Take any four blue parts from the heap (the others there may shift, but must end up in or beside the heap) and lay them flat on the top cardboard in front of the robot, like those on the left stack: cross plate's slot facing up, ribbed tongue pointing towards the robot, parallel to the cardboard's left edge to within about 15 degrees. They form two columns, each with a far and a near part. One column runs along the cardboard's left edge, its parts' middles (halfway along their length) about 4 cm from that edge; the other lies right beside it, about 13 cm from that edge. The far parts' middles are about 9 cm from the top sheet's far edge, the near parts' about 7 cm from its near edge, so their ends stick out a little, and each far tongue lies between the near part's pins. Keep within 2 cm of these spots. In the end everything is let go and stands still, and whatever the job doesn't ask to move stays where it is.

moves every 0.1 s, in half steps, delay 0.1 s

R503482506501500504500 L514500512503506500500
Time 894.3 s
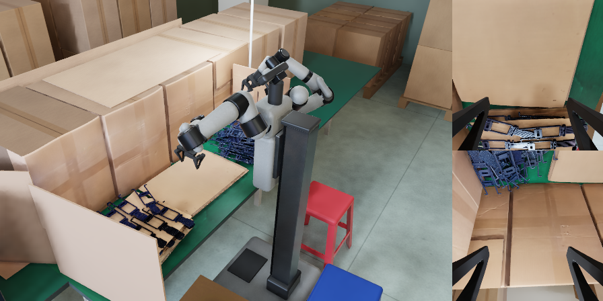C534 R527719708450580532441496419089e620719691 L459775626497600502580503441089e470689550

R507464513504502510500 L529500522501514499500
R514428523507506518500 L557500545507528499500
R518402530510508527500 L580500562509538497500
R523380539514510531500 L599498576510546496500e481500555
R523372539514508534500 L603496584511550497500e476496570
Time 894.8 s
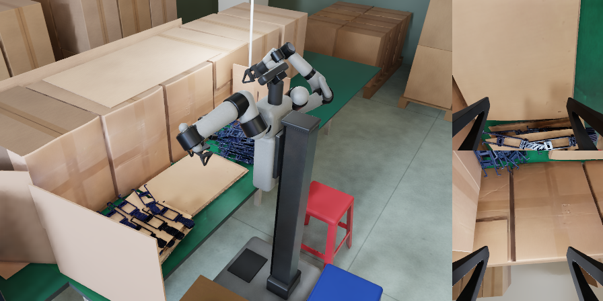C534 R529704713440571537440491421089e620719692 L472775635499600507566506425089e468691554

R524376536514508531500 L599492588514552500500
R521388533511506528500 L598496589514552500500
R515414524510504521500 L603502584513552499500
R511436517508502517500 L605500582511550497500
R505462511505502511500 L608500579510550499500e493512605
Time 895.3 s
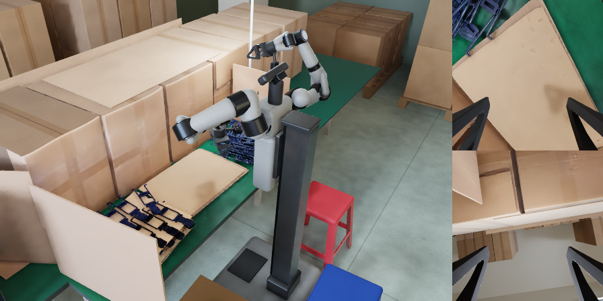C534 R534677720428551547438483423089e617715695 L498773657506598519528516405089e463694574

R506472509503502509500 L606500581510552499500e500510609
R504486504 L608498582513552499500
R503492503 L608498582513552499500
R500496503 L601500575510548499500
R500498503 L592498572510544499500
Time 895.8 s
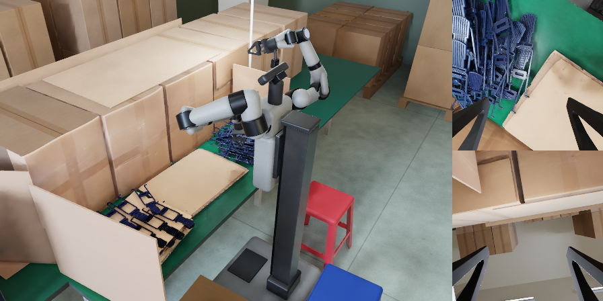C534 R534673721426547548439483423089e616714696 L524773677517596523484526405089e463698598

R501498504 L571498559509534497500
R503498503 L555498542507524499500
L534500526503516500500
L522500517501512501500
L510500510
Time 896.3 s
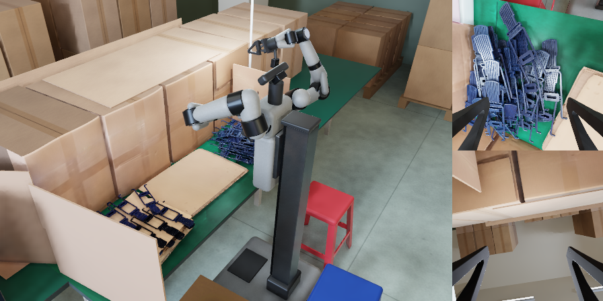C534 R535673721426546548439482423089e616714696 L539772688524594524462532413089e468702612

L501502504
L497504503
L497504503
hold
hold
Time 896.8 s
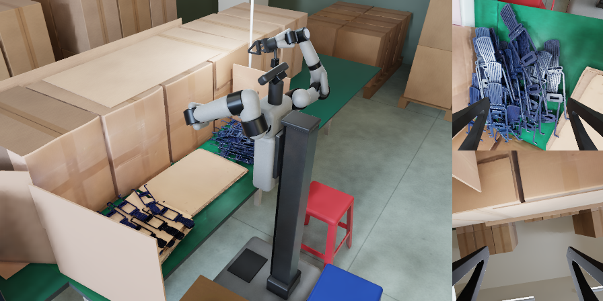C534 R535672721426546548439482423089e616714696 L540773689524594524460532414089e469703614

hold
hold
L498516510494486503477
L497534520490472504477
L505552523483460505489
L515566516477456505500
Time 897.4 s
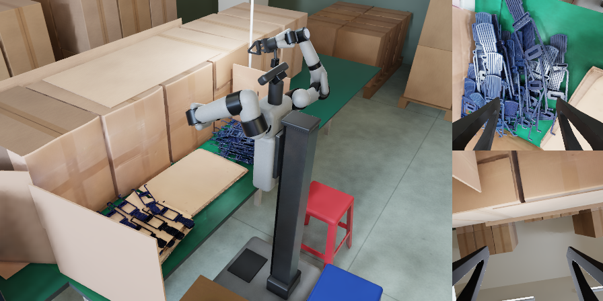C534 R535673721426546548439482423089e616714696 L538778694516596523477526406065e474707620

L534566515476460510500
L545562515476462512500
L569562511473468518500
L583564508470472524500
L586546505474480519500
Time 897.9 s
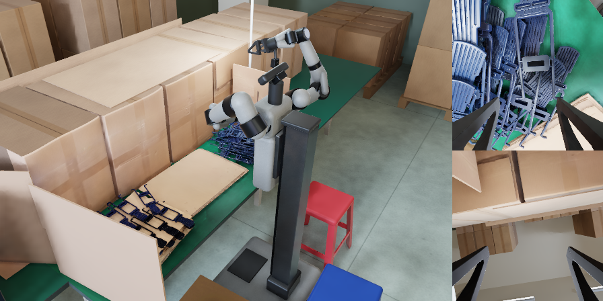C534 R535673721426546548439482423089e616714696 L544795698497600504507504400065e491716636

L579526507481484512500
L555516502490490507500
L540516495493492501500
L520510495496494501500
L511508492
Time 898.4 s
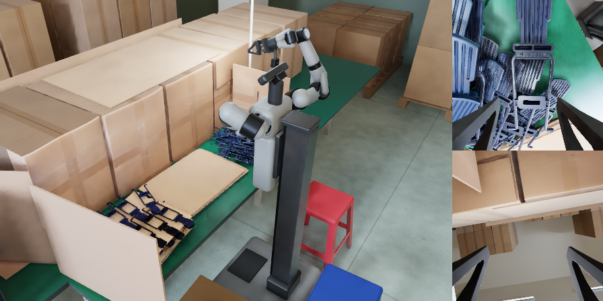C534 R535673721426546548439482423089e616714696 L557802700487599490519493402065e513728642

L503504494
L500504497
hold
L497504497
hold
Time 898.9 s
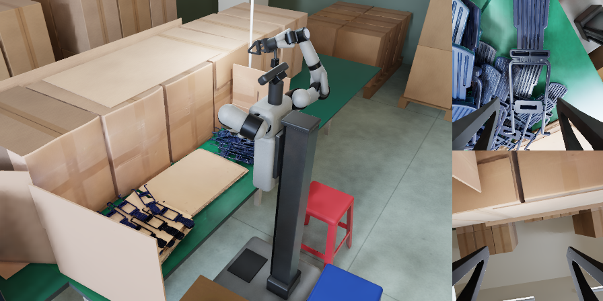C534 R535673721426546548439482423089e616714696 L558802699487599490520492402065e515731641

hold
L500518497497502500500
L499534496496502499500
L497538494
L499532496
L497524497
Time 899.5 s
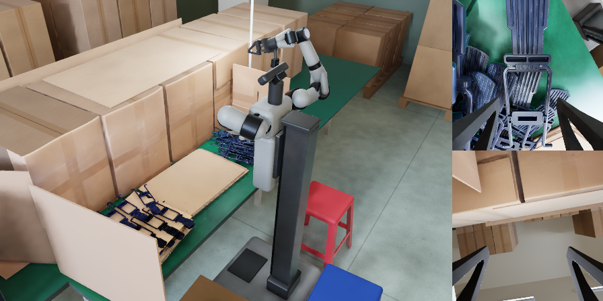C534 R535673721426546548439482423089e616714696 L557808698488598487518490402065e516734639

L499518499
L499510501
L499504501
hold
hold
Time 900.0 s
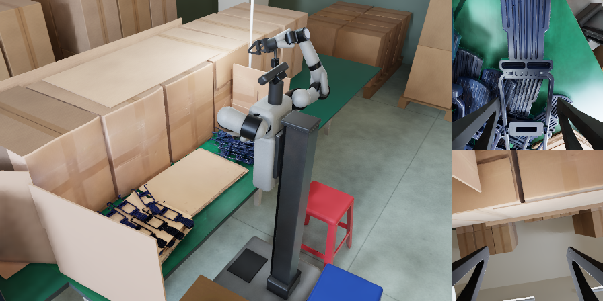C534 R535673721426546548439482423089e616714696 L557810698488598487519489402065e517735639

L499502501501500501474
L499500501501500501474
L497486500500500500485
L497470500500500500486
L486454497503506497486
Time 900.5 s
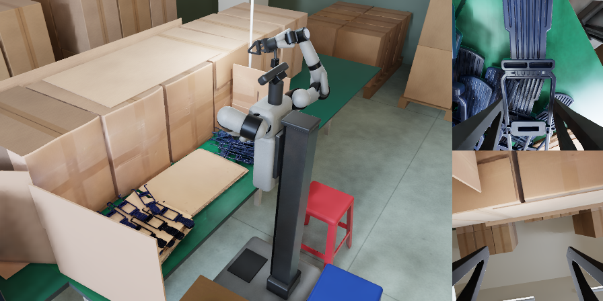C534 R535673721426546548439482423089e616714696 L557808698486598489517491402055e513733639

L476444495503512494490
L461454491503518494490e428454500
L455468488501520496490e428454495
L460476494504514499490
L475482497504508499490
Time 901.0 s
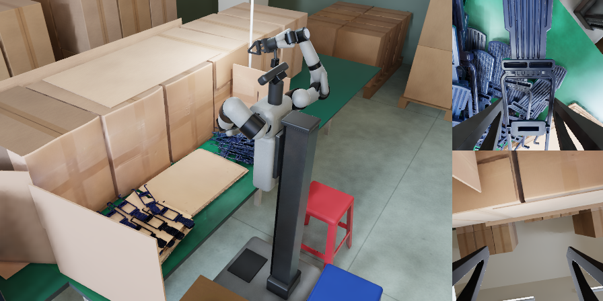C534 R535673721426546548439482423089e616714696 L551798696490599494504494400055e502726639

L489490497
L496494501e496484504
L503496503e500486506
L503494503
L506494503
